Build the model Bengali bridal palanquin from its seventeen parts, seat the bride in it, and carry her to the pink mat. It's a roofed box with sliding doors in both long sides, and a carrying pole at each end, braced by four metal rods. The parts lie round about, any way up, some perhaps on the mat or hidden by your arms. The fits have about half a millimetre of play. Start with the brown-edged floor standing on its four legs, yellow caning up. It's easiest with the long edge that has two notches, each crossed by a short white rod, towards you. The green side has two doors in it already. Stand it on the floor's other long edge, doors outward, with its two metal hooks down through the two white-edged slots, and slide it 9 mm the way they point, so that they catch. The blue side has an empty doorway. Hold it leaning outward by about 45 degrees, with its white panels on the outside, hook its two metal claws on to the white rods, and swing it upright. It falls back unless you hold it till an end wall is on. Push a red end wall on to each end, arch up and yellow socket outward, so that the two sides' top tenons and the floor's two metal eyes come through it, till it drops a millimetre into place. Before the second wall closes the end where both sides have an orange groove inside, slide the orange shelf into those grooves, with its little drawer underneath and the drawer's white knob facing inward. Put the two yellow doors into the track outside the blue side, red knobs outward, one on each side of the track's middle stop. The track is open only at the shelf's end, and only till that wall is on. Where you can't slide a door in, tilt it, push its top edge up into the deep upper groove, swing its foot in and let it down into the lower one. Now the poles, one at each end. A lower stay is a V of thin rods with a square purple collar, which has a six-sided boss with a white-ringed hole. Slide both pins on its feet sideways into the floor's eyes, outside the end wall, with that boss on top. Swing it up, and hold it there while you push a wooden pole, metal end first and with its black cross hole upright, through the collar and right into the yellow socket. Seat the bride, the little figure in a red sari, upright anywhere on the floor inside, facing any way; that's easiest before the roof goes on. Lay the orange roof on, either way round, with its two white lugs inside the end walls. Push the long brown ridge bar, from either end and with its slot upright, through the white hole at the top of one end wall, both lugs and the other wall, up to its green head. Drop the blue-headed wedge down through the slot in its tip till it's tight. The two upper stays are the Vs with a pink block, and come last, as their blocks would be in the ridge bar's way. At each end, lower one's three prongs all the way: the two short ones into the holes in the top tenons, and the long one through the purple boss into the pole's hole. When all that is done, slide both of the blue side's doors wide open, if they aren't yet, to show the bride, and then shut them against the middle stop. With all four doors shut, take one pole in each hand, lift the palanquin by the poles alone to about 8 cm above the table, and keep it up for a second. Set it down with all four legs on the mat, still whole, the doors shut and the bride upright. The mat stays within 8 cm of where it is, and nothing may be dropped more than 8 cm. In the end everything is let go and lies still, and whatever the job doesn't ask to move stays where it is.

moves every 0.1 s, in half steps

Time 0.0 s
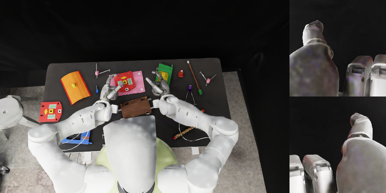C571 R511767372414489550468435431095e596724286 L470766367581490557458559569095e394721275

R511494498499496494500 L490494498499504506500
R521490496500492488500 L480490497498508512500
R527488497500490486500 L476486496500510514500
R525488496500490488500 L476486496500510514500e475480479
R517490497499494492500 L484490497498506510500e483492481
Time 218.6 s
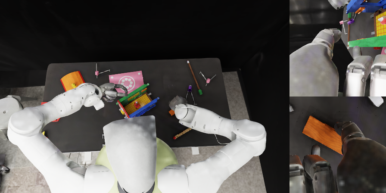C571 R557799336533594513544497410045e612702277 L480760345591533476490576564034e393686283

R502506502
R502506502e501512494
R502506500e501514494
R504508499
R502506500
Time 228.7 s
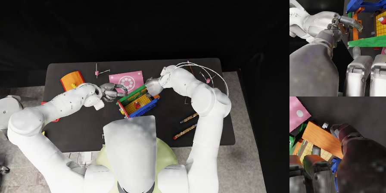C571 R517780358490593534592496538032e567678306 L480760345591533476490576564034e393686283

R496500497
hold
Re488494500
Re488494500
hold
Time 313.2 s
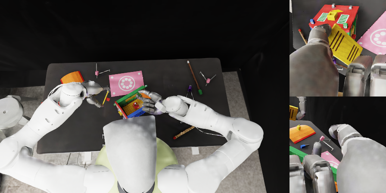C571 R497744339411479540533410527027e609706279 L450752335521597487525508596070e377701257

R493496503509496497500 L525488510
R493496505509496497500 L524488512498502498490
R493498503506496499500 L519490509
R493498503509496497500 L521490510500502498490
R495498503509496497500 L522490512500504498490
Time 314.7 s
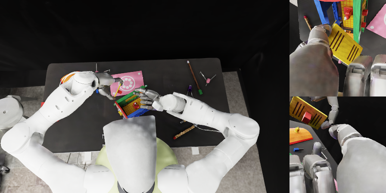C571 R493742342406478526525404509027e606706284 L467745343526595483531509595070e385702272

R496498501504498499500 L513494506
L511494506
R498498502504498499500 L511494506500502498490
R498498502 L509494504
R498498502504498499500 L509496504e505486509
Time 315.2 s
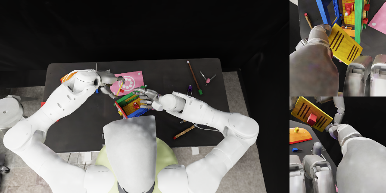C571 R492742342405478524524403506027e606705284 L470744344526595482532509594070e386702275

R498500502 L509496506e505484509
R498500502 L507494505
R498498500502498500500 L506496503
R498498500 L506496503498502498490
R498498502502500500500 L506496503
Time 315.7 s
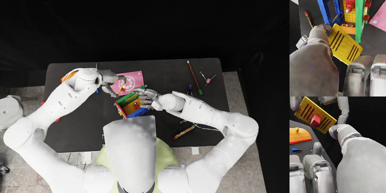C571 R492742342405478522524403504027e605705285 L471743345527595482533509594070e387700276

R498498502504500501500 L508496503
R498500500 L508496503
R498500500502498498500 L506496503
L506496503
R498498502502498498500 L506496503e503486505
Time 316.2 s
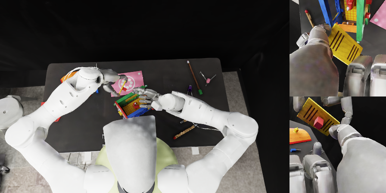C571 R491742342405478521523403502027e605705285 L473742346527594481533509594070e388700278

L506496503e503484505
L506496503
L504498501
hold
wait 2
R489500502502500500500
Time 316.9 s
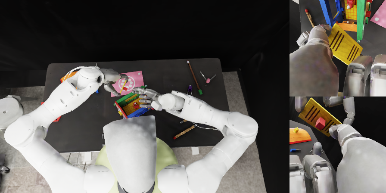C571 R491742343405478521523403502027e605705286 L474742346527594481533509594070e389698278

R483500503504500503500
R484500501
R484498501
R489498502
R491498503
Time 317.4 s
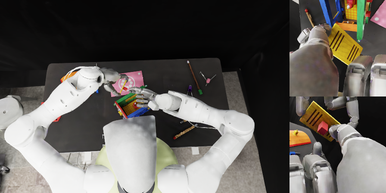C571 R487741343405477520524403501027e602706288 L474742346527594482533509594070e389698278

R491500503500500502500
R489500502
R489498502
R489498502502500500500
R491498503
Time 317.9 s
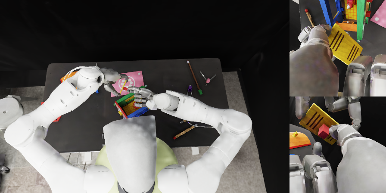C571 R484741343405476520524403500027e600707289 L474742346527594482533509594070e389698278

R494498501
hold
R496498501
R493498503
R493498503
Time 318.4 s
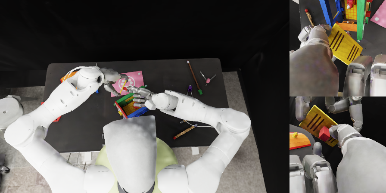C571 R483741344405476520524403500027e599707290 L474742346527594482533509594070e389698278

R494498501
R494498501
R493498503
R493498503
R493498503
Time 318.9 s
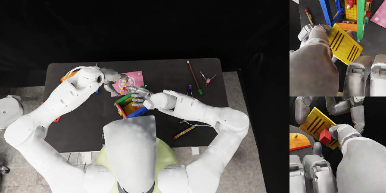C571 R481741344405476520524403500027e598707291 L474742346527594482533509594070e389698278

R493498503
R498498502500500502472
R500498500500500502472
R500500500500500500492
R500500500500500500492
R500500500500500500492
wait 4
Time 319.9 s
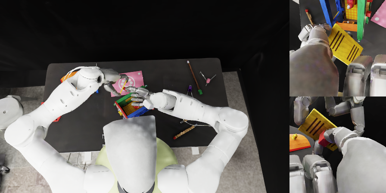C571 R480740344405475520525403500010e598707291 L474742346527594481533509594070e389698278

L500500500500500500523
L500500500500500500523
L500500500500500500519
hold
hold
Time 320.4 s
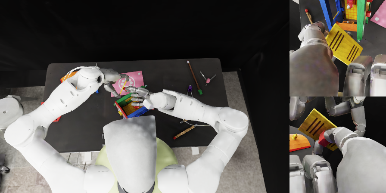C571 R480740344405475519525403500010e598707291 L474742346527594482533509594087e389698278

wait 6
L495490503
L493478505
L493472505
L493474505
L493476505
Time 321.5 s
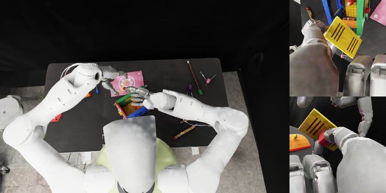C571 R480740344405475519525403500010e598707291 L472736348527594482533509594087e388696278

L489476504499500496496
L485478503499498492500e490482488
L481478503499496492500e488480486
L483480503499496492500
R507492505 L487492502499498492471
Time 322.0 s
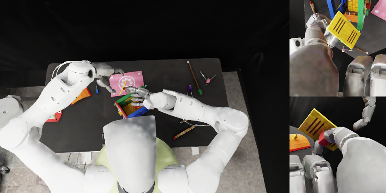C571 R481740344405476519525403500010e598707291 L469731348534592482532507595077e386693275

R515482509 L490502500499498492471
R518478511498500502492 L490504498497496491490
R518480511 L490504498498496489500
R518480511 L490504498500496490500
R517478509 L490504498499496492500
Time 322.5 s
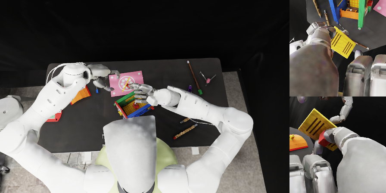C571 R485735347405475520525403501010e601705290 L466731348542589482529505596055e384695272

R517478509498500502492 L490504498497496491500
R515482509 L492504499497498491500
R515482509 L492504499499498492471
R517480509498502502492 L490504498499496492471
R518480511 L490504498499496492489
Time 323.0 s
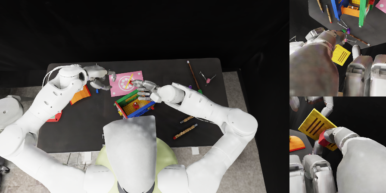C571 R489730349406475521526404503010e603702288 L464732348550585483526504596025e382696269

R518482511498500502492 L490504498499496492500
R519480509 L491504496497496491500
R519478509498500502492 L490504498498498489500
R519478509 L490504498500498490500
R517484509498502502492 L490504498499496494500
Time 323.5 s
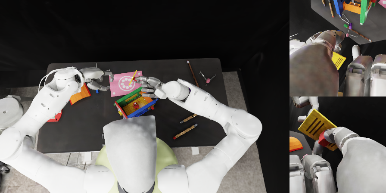C571 R494725352406474521528404505010e605700286 L461733348557580483524503597025e380697265

R519486505491502505492 L488506498498496489494
R524486502487502506492 L486508498499494486494
R526488503489502506492 L484512497499494486500
R526488503489504506492e512484488 L483512495499494486500
R522488504489504506492e510482492 L485508495500494488500
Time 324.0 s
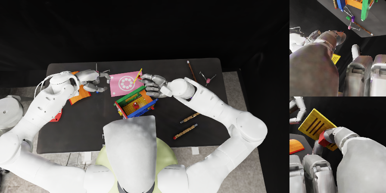C571 R500722353408472527533407514010e608698283 L457735347567573486519501598021e378699261

R514496499489502504492 L489514496500496490500
R511504494489502506492 L489524494502496488500
R510506492489502506492 L487526492502496486500
R510506492489502506492 L487526492502496488500
R509506494487502506492 L487526494502494488500
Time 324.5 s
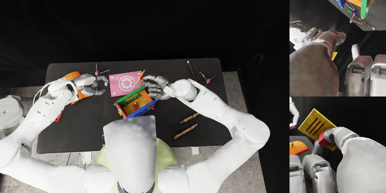C571 R503723351410470532538411523010e610698280 L454740345576565490515497599021e377700257

R507504495491502505492 L491518494501496492500
R505504495493502503492 L497520495503498496500
R505506495493502503492e503490496 L499524494507500497500
R505508493491502505492e503490496 L499530492
R503506492491502505492 L499530492504498499500
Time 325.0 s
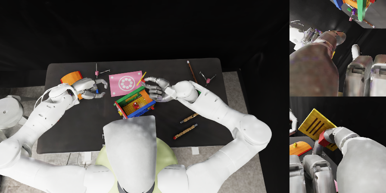C571 R504724350412469535542414530010e611697279 L453747344578562494513493599021e377702256

R503508492491502505492 L501528492506498499500
R505508495491502503492 L501528492506500499500
R505508495493502503492 L501528494506500499500
R503508492493502505492 L501526494
R503508492493502505492 L503524492504500501500
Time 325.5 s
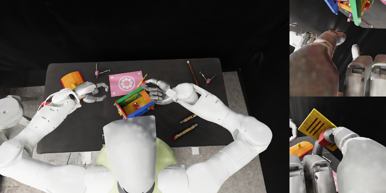C571 R505727348413469539545418535010e612698278 L454754343578562498512488598021e377704255

R503508492491502503492 L505526493508500501500
R503508492491502505492 L505528493508500503500
R503510492491502505492 L505528493506502503500
R503510492491502505492 L505528493506502503500
R503510492493502503492 L507528493508500503500
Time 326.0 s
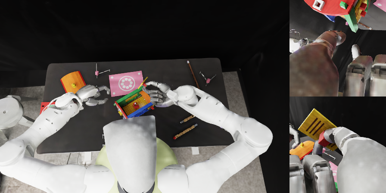C571 R506729346415469543549422540010e613699277 L455760341577564501513482597021e377705256

R503508492493502503492 L507528493508500503500
R503506494493502505492 L505526493506500503500
R503508494491502505492 L505524493506500503500
R503510492491502505492e502492498 L505526493505502505500
R504510491491502503492e503492496 L507528493507502505500
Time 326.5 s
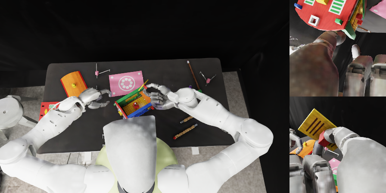C571 R507731344417469547552428545010e613699275 L456767339574567506515476596021e378707257

R503506492493502503492 L507528493508500503500
R505508493491502505492 L507528493506500503500
R503508492491504505492 L507528493505502505500
R503510492493504505492 L507528493507502505500
R503508494493502503492 L505524495508500503500
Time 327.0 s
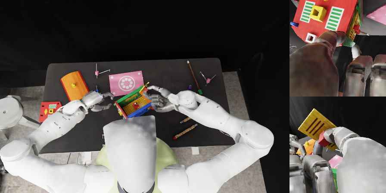C571 R508734342419470551556433549010e614699274 L458774338572569510516470594021e379710258

R503508494491502503492 L505524493506500503500
R503508492491502505492 L507528493505502505500
R504510491491502505492 L507528493507502505500
R504510491493502505492 L507526493508500503500
R503510492493502503492 L507528493506500503500
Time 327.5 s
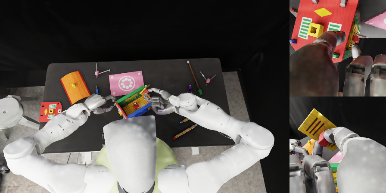C571 R509736340421471555559439553010e615700273 L460781336569571514518465592021e380713259

R503508492491502503492 L507528493505500505500
R503508492491504505492 L507528493507502505500
R503508492493504505492 L507524493508502503500
R504514489489504506492 L505512495
R507520485483504507492 L500504498
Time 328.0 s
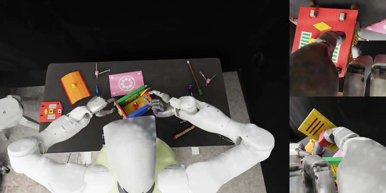C571 R510739337425473560564447556010e616701271 L461787335567572517520461590021e382715260

R507520483481506507492
R506516487487506506492
R506516487487506506492
R507518483483506507492
R507520483483506507492
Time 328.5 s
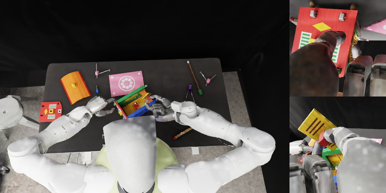C571 R511744333429479568569460560010e617702268 L461787335567572517520461590021e382715260

R506516487487506506492
R504516487487506506492
R505520485484506507492
R505522483484506507492
R503520482484506507492
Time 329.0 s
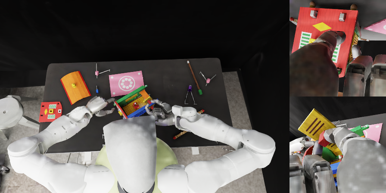C571 R512749329434484574575473561010e618703266 L461787335567572517520461590021e382715260

R501520484487506506492
R499522484487504504492
R499524484487504506492
R497522483489504506492
R497522483489504504492
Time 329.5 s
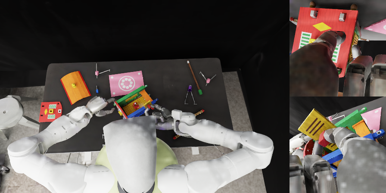C571 R512755324438490578578484560010e617705266 L461787335567572517520461590021e382715260

R498516489491504503492
R495516491493504503492
R492520486493502503492
R491522484493502503492
R490522486493502503492
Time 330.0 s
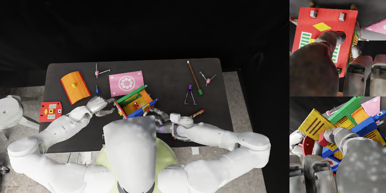C571 R510760321440494580580490559010e616708267 L461787335567572517520461590021e382715260

R490522486493502503492
R490522486495504503492
R490522486493504503492
R494518489
R492516490e496518497
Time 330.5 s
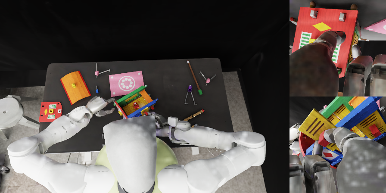C571 R508766318442496582582494557010e615711269 L461787335567572517520461590021e382715260

R488520490498500500492e494522499
R486522487
R486520487498502502492
R486520487
R486522487
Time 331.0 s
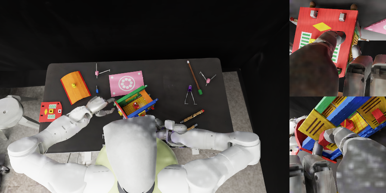C571 R505771314443497582582496557010e612716270 L461787335567572517520461590021e382715260

R486522487498500502492
R488518490
R488516490
R486518489498502500492
R486520489
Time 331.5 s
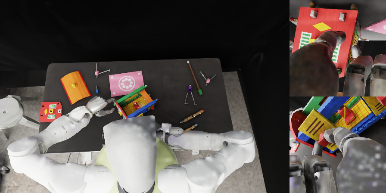C571 R501777312444499583583497556010e609720272 L461787335567572517520461590021e382715260

R488518490
R489516492
R489514492
R489512492498500502492
R491512494
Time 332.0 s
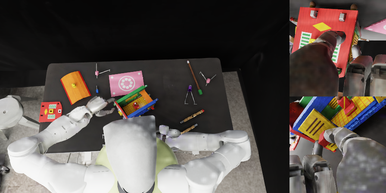C571 R498780309444499583583498556010e607724273 L461787335567572517520461590021e382715260

R493510495e495516493
R493508495e497514491
R495510495
R494508497
R494506499
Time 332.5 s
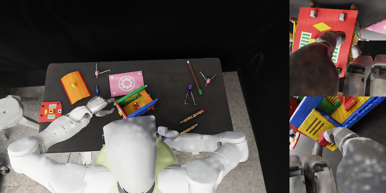C571 R497783308444499583583498556010e606727272 L461787335567572517520461590021e382715260

R496504501
R495504503
R495504503
R495504503
R495504503
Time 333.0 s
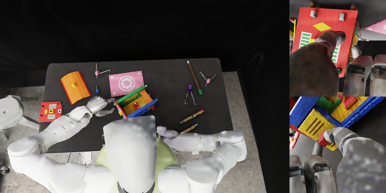C571 R496784309444499583583498556010e604728273 L461787335567572517520461590021e382715260

R493502503
R493502505
R495504505498502500492
R495504503
R495504503
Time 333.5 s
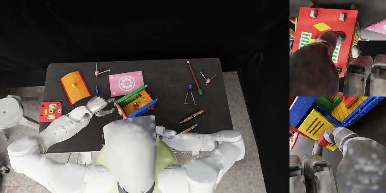C571 R494785310444500583583499556010e603729274 L461787335567572517520461590021e382715260

R495504503
R496502501
hold
hold
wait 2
R501498504498498500492
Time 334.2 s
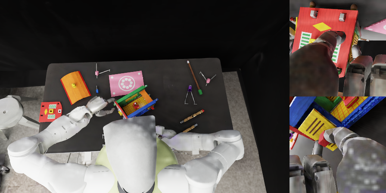C571 R493786310444500583583499556010e602729274 L461787335567572517520461590021e382715260

R501496506
R501496504498498500492
R498498502
R497500504
R495500505
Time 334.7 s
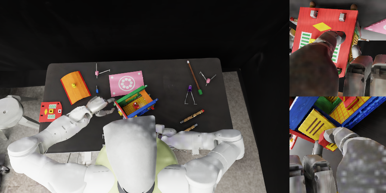C571 R493785311443501582582499557010e603729275 L461787335567572517520461590021e382715260

R497500504
R497500504
R497500506
R495500505
R495500503
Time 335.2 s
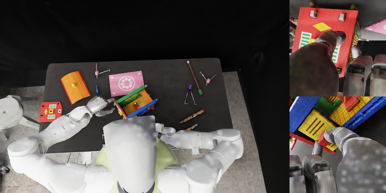C571 R492785313443501582582499557010e602729275 L461787335567572517520461590021e382715260

R498496502
R498494502
R500496502
R500494502
R500494500
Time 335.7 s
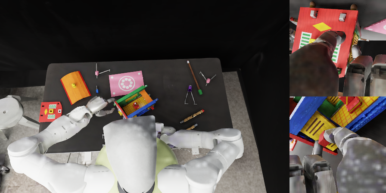C571 R492784313443501582582499557010e602729275 L461787335567572517520461590021e382715260

R500494500e504506489
R500496500e504506489
R500496502505500505492
R497494504511500508492
R498496502509500506492
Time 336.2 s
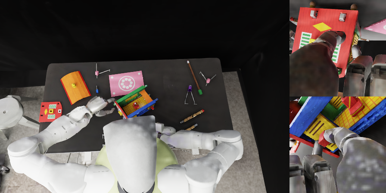C571 R492783314443496582582500557010e602730274 L461787335567572517520461590021e382715260

R498498502509500506492
R498500502511500508492
R498502502513500508492
R496502501513500508492
R496504501507500505492
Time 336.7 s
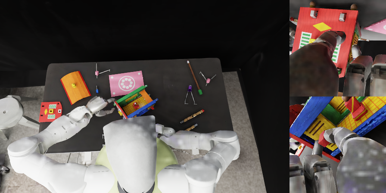C571 R491783314444484582583499556010e599733274 L461787335567572517520461590021e382715260

R498504500
R500504500502498500492
R498504498
R495502495e498510489
R493502495e498512489
